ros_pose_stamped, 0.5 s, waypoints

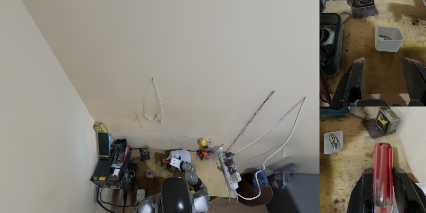R 256 -2 161, 43 71 -57, 90 -34 26, 17. L 119 171 93, 90 -10 -43, -11 -99 0, 36. Camera -97 63 1097, 69 -1 -72, -3 -100 -1
right_pose: {position: {x: 0.2558, y: -0.0023, z: 0.1609}, orientation: {x: -0.690, y: -0.553, z: -0.437, w: 0.161}}
right_gripper: {position: 0.0175}
left_pose: {position: {x: 0.1187, y: 0.1711, z: 0.0932}, orientation: {x: 0.845, y: -0.048, z: 0.532, w: 0.031}}
left_gripper: {position: 0.0358}

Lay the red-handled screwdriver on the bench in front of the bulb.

right_pose: {position: {x: 0.1988, y: 0.0368, z: 0.0589}, orientation: {x: -0.665, y: -0.694, z: -0.242, w: 0.134}}
right_gripper: {position: 0.0000}
left_pose: {position: {x: 0.1188, y: 0.1713, z: 0.0932}, orientation: {x: 0.843, y: -0.051, z: 0.535, w: 0.034}}
left_gripper: {position: 0.0364}
